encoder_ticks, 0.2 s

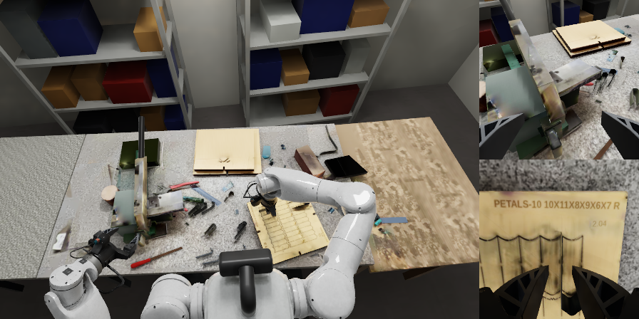R joints 5 -54 -26 -96 23 41 60, 407 -123 39, 0 0 -100, 97 23 0, 26. L joints 130 -62 -167 -128 -15 48 -82, 258 423 232, 76 -28 -59, -38 -93 -4, 90. Camera -91 5 1204, 55 -1 -83, -5 -100 -3
2107,1434,1751,954,2310,2517,2727,26,3527,1337,143,591,1873,2597,1118,90

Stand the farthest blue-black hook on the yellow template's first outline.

2123,1438,1754,944,2312,2523,2740,32,3527,1337,143,591,1873,2597,1118,90
